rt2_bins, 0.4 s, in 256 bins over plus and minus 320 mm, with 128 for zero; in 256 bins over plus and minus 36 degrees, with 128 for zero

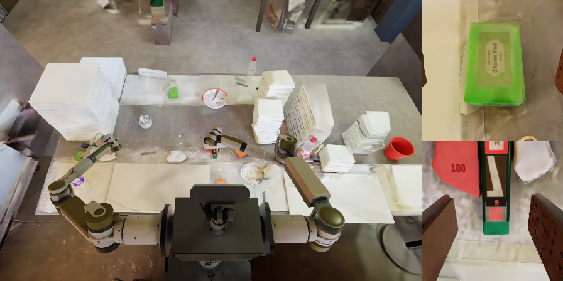R 577 -24 51, 15 1 -99, 9 -100 0, 47. L 538 776 82, 6 70 -71, 100 -10 -1, 84. Camera -149 40 1368, 52 -3 -85, -1 -100 3

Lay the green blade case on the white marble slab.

0 123 126 122 126 146 127 115 128 128 128 128 128 128 0
